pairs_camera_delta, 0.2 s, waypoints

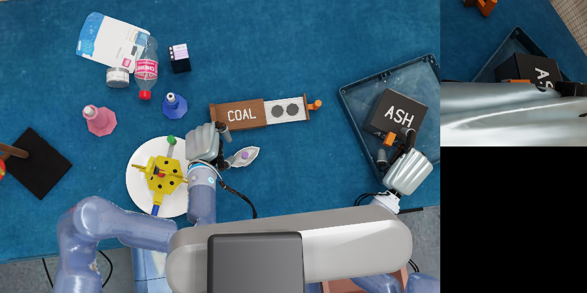R 415 -5 1051, -26 -68 69, 53 -70 -48, 61, tips -36 73 135, -34 152 133, -28 83 92, -42 84 79, -72 97 92. L 23 7 1029, 72 16 68, -18 -90 40, 37, tips 17 78 125, 15 137 127, 15 85 84, 29 85 71, 58 99 87. Camera 1121, 0 -16 -99

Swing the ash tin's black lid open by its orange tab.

R: position x=+0 y=+0 z=+0 grip=+7 thumb thumb_x=+0 thumb_y=+0 thumb_z=+0 index index_x=+0 index_y=+0 index_z=+0 | L: position x=+2 y=+5 z=+8 rotation rx=-0.1 ry=+0.2 rz=+0.3 grip=+6 thumb thumb_x=+0 thumb_y=+1 thumb_z=+0 index index_x=+0 index_y=-1 index_z=+0
